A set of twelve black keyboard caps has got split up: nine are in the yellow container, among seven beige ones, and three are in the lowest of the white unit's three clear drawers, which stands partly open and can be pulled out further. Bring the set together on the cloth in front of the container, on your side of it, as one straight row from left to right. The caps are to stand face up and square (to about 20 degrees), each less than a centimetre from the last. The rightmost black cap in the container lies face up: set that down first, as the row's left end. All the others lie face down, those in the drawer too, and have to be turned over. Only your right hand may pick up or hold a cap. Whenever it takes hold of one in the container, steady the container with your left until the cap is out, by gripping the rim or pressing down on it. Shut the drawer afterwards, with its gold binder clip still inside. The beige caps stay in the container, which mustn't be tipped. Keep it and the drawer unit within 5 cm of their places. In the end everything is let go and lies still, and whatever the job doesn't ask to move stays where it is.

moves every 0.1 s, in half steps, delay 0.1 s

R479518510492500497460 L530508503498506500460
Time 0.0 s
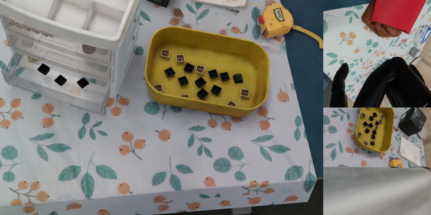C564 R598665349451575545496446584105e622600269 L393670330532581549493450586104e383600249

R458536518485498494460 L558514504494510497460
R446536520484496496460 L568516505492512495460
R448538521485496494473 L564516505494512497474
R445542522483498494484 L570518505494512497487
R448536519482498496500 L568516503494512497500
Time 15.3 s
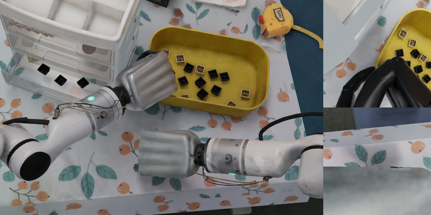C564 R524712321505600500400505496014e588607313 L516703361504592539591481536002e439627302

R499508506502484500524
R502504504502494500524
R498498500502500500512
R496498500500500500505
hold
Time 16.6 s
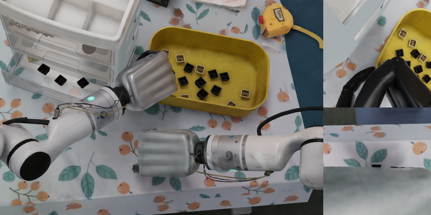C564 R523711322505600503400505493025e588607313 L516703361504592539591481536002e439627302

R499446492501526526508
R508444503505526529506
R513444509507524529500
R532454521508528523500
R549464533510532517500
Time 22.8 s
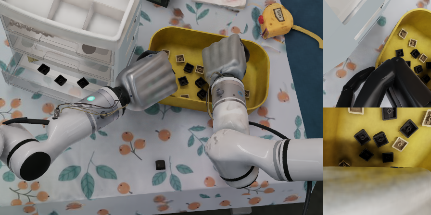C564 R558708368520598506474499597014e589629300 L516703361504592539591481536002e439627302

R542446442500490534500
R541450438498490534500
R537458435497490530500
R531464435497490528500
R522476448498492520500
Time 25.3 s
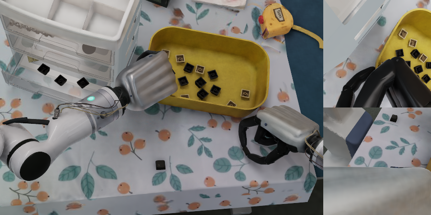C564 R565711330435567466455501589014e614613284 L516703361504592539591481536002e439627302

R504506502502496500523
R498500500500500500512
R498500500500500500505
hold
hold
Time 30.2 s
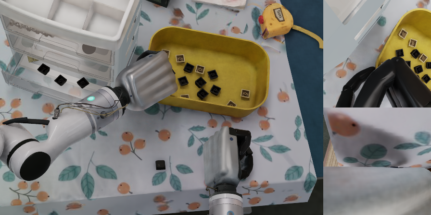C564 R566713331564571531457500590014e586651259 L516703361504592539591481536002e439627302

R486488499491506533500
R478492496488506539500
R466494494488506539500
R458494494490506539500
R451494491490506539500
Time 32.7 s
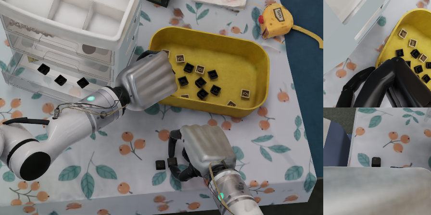C564 R529712323435576493486498599014e603639261 L516703361504592539591481536002e439627302

R506512499494502517500
R504508498497502510524
R506506499500500500524
R502500502500500500512
R500500500500500500505
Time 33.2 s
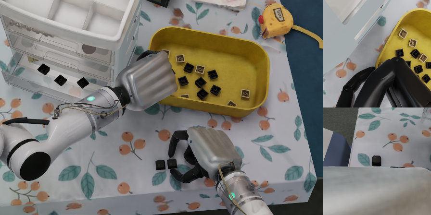C564 R529714323427568491488500599024e605638260 L516703361504592539591481536002e439627302

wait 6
R513480511499508494500
R524462523497514486500
R539438546497520486508
R550430561497522486508
R557426572500524484506
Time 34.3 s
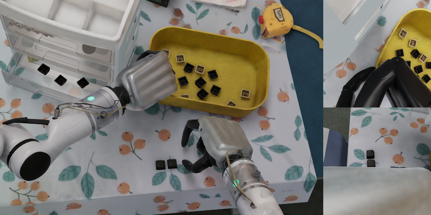C564 R537707329435576496498504600028e606636262 L516703361504592539591481536002e439627302

R557430574500522484500
R543444571501518488500
R533456568501516488500
R524468557499514490500
R514476542501508494500
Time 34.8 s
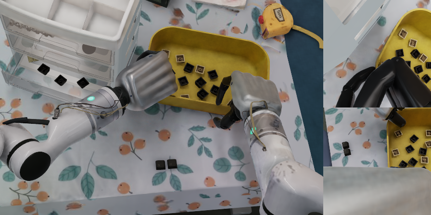C564 R548695343445584504515505599029e606633274 L516703361504592539591481536002e439627302

R506490535500506496500e488494537
R504500535501506494500
R504498537501506494500
R501500528498506496500
R501498524500506496500
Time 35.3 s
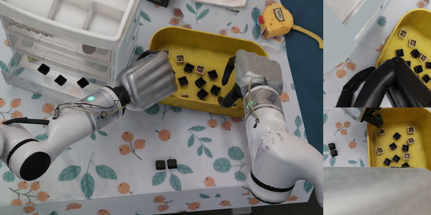C564 R551693353450586507521504598029e602633283 L516703361504592539591481536003e439627302

R500500518
R500500516500502498500
R498500516498502498500
R498498516500502498500
R499498514500502498500
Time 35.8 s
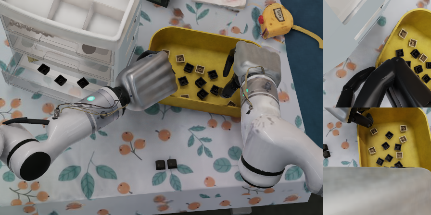C564 R551693357453588508525504597029e599633287 L516703361504592539591481536003e439627302

R499500508
R498500504
hold
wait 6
R499526512499508494500
R500552522499514490500
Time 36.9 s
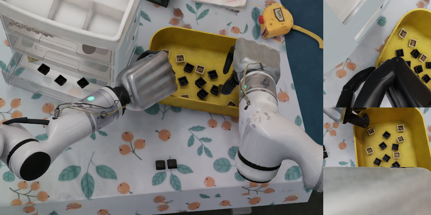C564 R552694360455589509527504596029e597634289 L516703361504592539591481536003e439627302

R500560520497514488500
R503540510497510492500
R502532504499510492500
R504532502499510490500
R500532498497508492500e464502520
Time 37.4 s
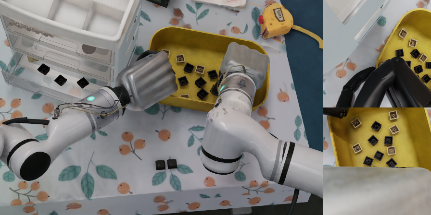C564 R551705363463592512536503593029e586639293 L516703361504592539591481536003e439627302

R502524500499508494500e471496523
R504518500499506492500
R504516498499504494500
R500514498499506494500
R502514500499508492500
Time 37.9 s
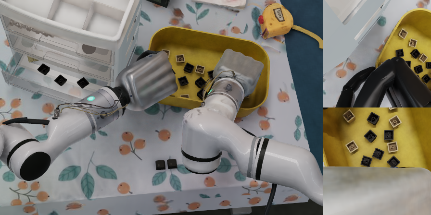C564 R552710363468594513542502591029e579640296 L516703361504592539591481536003e439627302

R498514500499510492500e461494524
R502510500499508494500e473488525
R504504500501502494495
R504504500500502496495
R502502500500500498495
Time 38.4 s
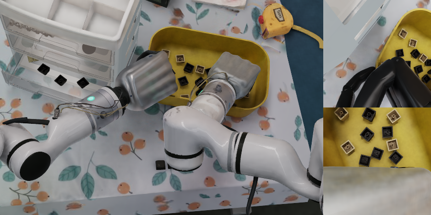C564 R551713363474595514547500588029e573639299 L516703361504592539591481536003e439627302

R500500500500500500495e499492508
R502500498500500500495e501492508
R502500498500500498495
R502500500500500500495
R500500500500500500495
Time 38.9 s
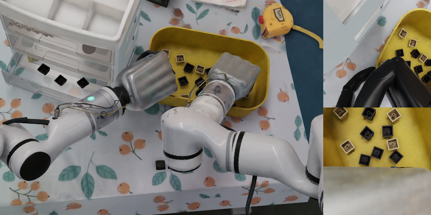C564 R552713363474596514547500588021e572639300 L516703361504592539591481536003e439627302

R500500500500500500495
R500500500500500500495
R500500500500500500495
R500500500500500500495
R500500500500500500495
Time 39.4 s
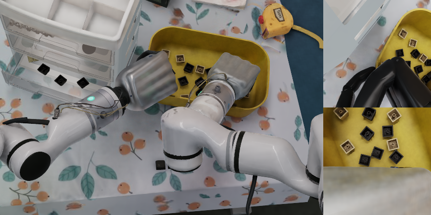C564 R551713363474596514547500588014e572638301 L516703361504592539591481536003e439627302

R500500500500500500495
R502476500497494488507
R504452498495488473500
R524434482497484468500
R546432463496482465500
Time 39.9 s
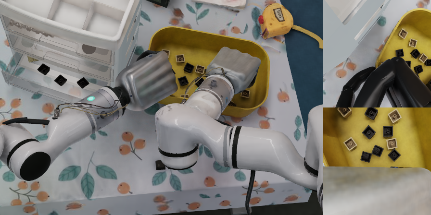C564 R553707362486598510541497591014e572636303 L516703361504592539591481536003e439627302

R559448456495484469500e537468516
R555464457495486473500e531474511
R550474461495488475500
R548478461497488476500
R555482457495486475500
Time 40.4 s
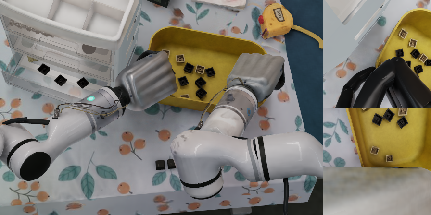C564 R566695352510599506528491596014e579630305 L516703361504592539591481536003e439627302

R553484457495488475500
R555488457495488475500
R555492455495488475500
R555494455495488475500
R548516461495488473500e519522470
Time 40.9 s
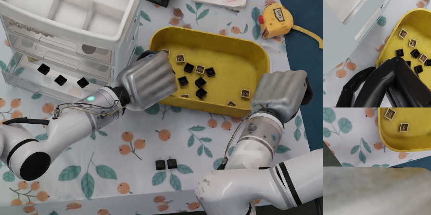C564 R578692343529596504517491598014e584629304 L516703361504592539591481536003e439627302

R548538461495486471500e514534461
R538542466494490477500
R518546484494490479500
R502550496496490479500
R498550496496490481500e481538470
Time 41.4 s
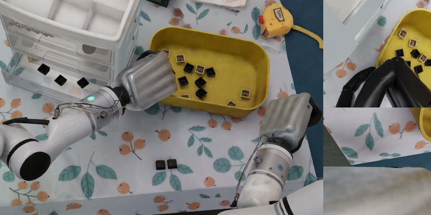C564 R588700336550587505503492600014e585636297 L516703361504592539591481536003e439627302

R500540498496492483500e487532469
R502526496497496492500
R500520498497494490500
R500520498498492484500
R498522498496492483500
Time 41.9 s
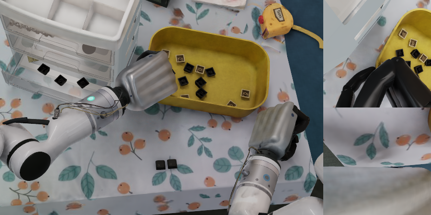C564 R588707336560580507496494600014e582642292 L516703361504592539591481536003e439627302

R498520498495494485500
R500514498497494490500e494516479
R498514498497492486500e493518475
R502518496496490477500
R498516498496490481500
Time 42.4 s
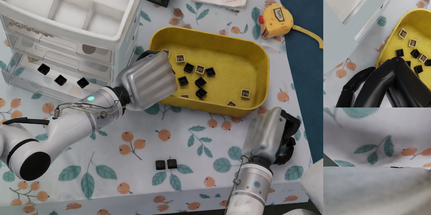C564 R588711336570571510489498599014e578646289 L516703361504592539591481536003e439627302

R498508498497496492523
R500502498500500498523
R500502498500500500512
R500502498500500500505
hold
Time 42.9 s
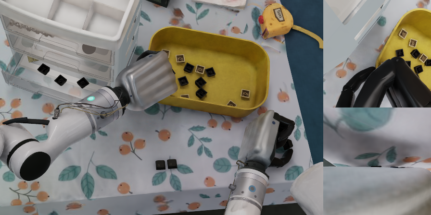C564 R588712335574566511485500599024e577647287 L516703361504592539591481536003e439627302

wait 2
R500500500496500516500
R500500500494500534500
R502498500496500540500
R502498500494498540500e568458507
R504500498494498538500e568456503
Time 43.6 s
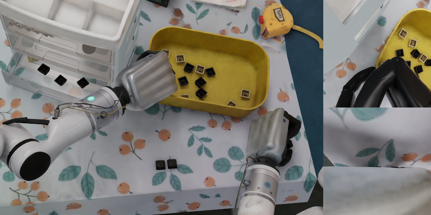C564 R587713335557582510485499599024e585641290 L516703361504592539591481536003e439627302

R506498499494500538500
R502498498494500538500
R504498498494498538500
R506498499494498538500
R508498499492498535500
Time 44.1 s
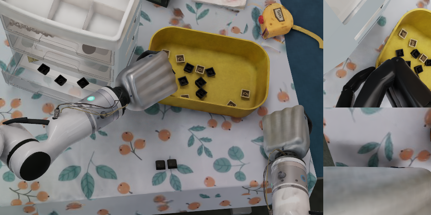C564 R587713335524597506484498599024e600629291 L516703361504592539591481536003e439627302

R506498499494498536500
R506498499494498538500
R508500497492498535500
R510500499494498534500
R510500499494498536500
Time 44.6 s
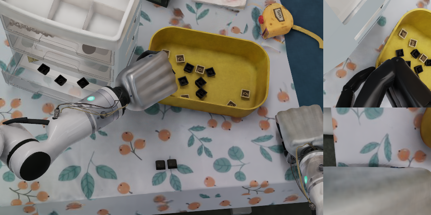C564 R586713335487599501484497599024e610617289 L516703361504592539591481536003e439627302

R512502499494498534500
R514500501495498532500
R512502499494498534500
R514502499494498534500
R516504500495498532500
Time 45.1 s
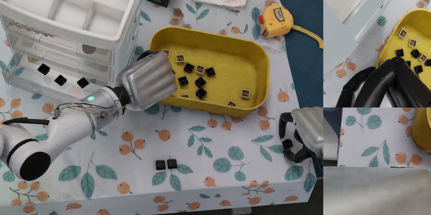C564 R585712335453588496485496599024e613612285 L516703361504592539591481536003e439627302

R514504501497498532500
R510504501496498534500
R508504501496498534500
R508502503498496534500
R508504503500496516500
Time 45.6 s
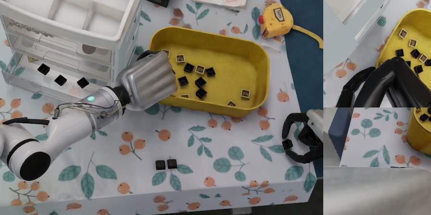C564 R586712335425566492486496599024e612618283 L516703361504592539591481536003e439627302

R508504503
hold
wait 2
R496498502500498500500
R494498501500494500500
R496498500500494500495
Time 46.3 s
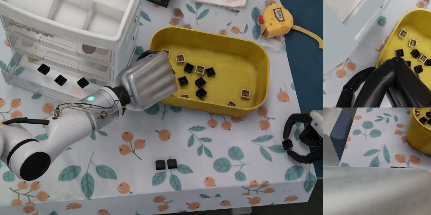C564 R587713335423563491485495599024e611622282 L516703361504592539591481536003e439627302

R500500500502498500495
R498500500500500500495
R500500500500500500495
R500500500500500500495
R500500502500500500495
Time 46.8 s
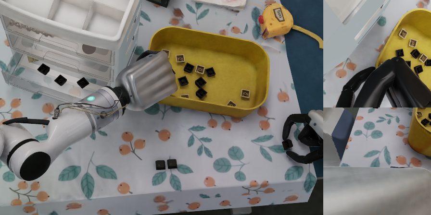C564 R587713335423563489482495598021e611622282 L516703361504592539591481536003e439627302

R498500500500500502495
R500500500500500500495
R500500500500500500495
R500500500500500500495
R502500500500500500495
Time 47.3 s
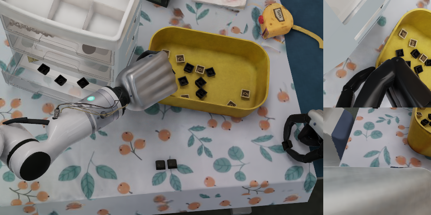C564 R587713335423563489482495598015e610622282 L516703361504592539591481536003e439627302

R502500500500500500495
R500500500500500500507
hold
R500494500503500488500
R500488500505500474500
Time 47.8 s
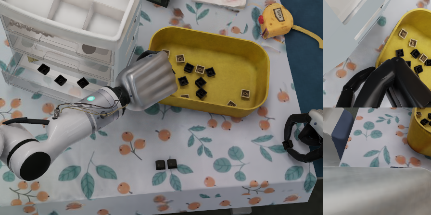C564 R587713335423563489482495598015e610622282 L516703361504592539591481536003e439627302

R496478500503502468500
R492472501503502468500
R490466499505502468500
R492462499506502466500
R492456499505502468500
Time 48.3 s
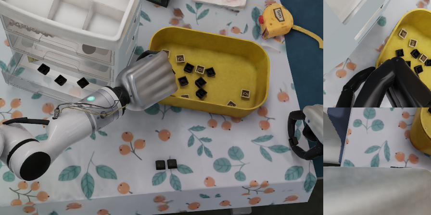C564 R588708335451587494480495598015e615608285 L516703361504592539591481536003e439627302

R490452501505502468500
R492480501506502466500
R488510503506500466500
R486528499506500466500
R486528501507502469500
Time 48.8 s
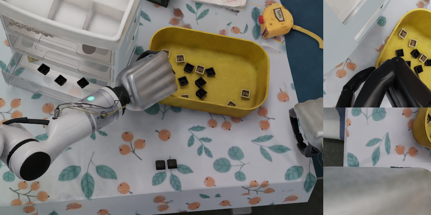C564 R589704335484599499478498598015e614605288 L516703361504592539591481536003e439627302

R488518501506502485500
R490514503506500483500
R502516504507500469500
R490514501504500482500
R490510503504500480500
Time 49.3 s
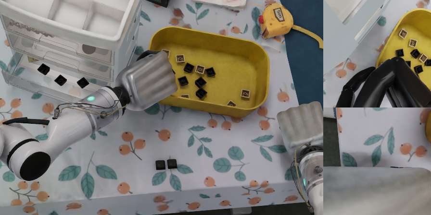C564 R588709335507600503478498597015e609617289 L516703361504592539591481536003e439627302

R502508504508502467500
R490512503508502465500
R492510501508500465500
R494510503508500465500
R498510502508500463500
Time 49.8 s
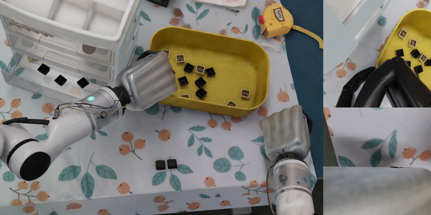C564 R588712335537592508477500597015e600630289 L516703361504592539591481536003e439627302

R496506502506500479522
R496502502503502494522
R502498502502502500512
R500498502502500500505
hold
